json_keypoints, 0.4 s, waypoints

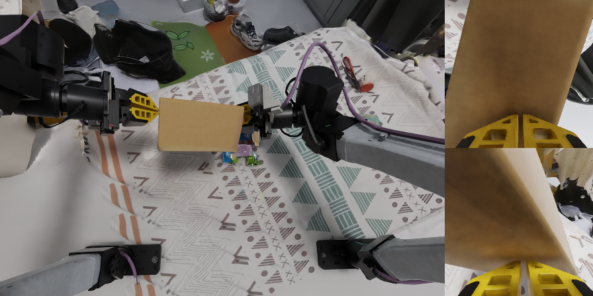R 328 19 158, 4 98 -19, 100 -3 6, 4. L 320 186 215, 16 -79 -59, 97 3 22, 3. Camera 138 48 551, 29 -1 -96, -2 -100 1
{"right": {"points": [323.3, -99.0, 180.9, 316.4, 19.1, 157.4, 340.2, 18.4, 158.9]}, "left": {"points": [301.0, 281.0, 286.1, 331.5, 186.4, 217.8, 308.6, 185.7, 212.5]}}

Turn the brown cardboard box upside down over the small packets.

{"right": {"points": [316.9, -123.1, 217.0, 314.1, -3.9, 199.2, 335.9, -4.3, 208.3]}, "left": {"points": [298.0, 252.8, 280.5, 335.0, 153.8, 222.6, 313.3, 154.0, 213.2]}}
